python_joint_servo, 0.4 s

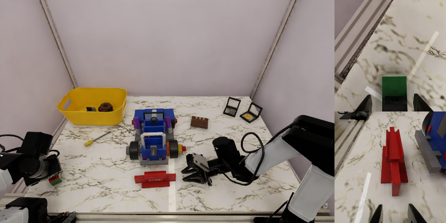R joints 45 99 25 40 -44 -25, 168 -76 40, -6 91 -41, 100 6 0, 28. L joints -3 41 23 -47 -17 -32, 173 446 57, 42 30 -86, 56 -83 -1, 51. Camera -161 -1 647, 76 0 -65, 0 -100 1
right.servo_j([0.778, 1.734, 0.431, 0.701, -0.771, -0.438])
right.gripper.move(0.028)
left.servo_j([-0.054, 0.711, 0.401, -0.823, -0.305, -0.562])
left.gripper.move(0.051)

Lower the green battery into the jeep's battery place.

left.servo_j([-0.056, 0.717, 0.399, -0.819, -0.288, -0.565])
left.gripper.move(0.052)
